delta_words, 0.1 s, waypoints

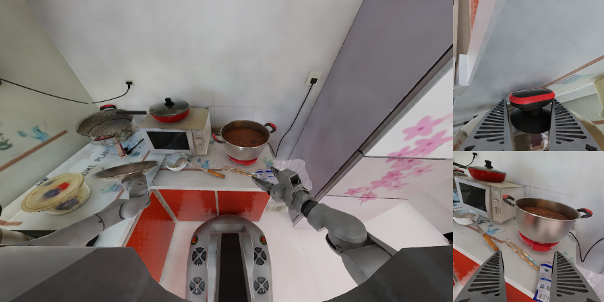R 177 483 380, -31 41 86, 91 -14 40, 99. L -579 658 479, -64 44 63, -76 -27 -59, 86. Base. Camera 684, 0 67 75, 100 -1 0

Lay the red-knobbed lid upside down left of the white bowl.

R left 107 down 63 away 54 ccw 21 tipright 6 close 18 L near 1 tipnear 1 open 6 B500500500
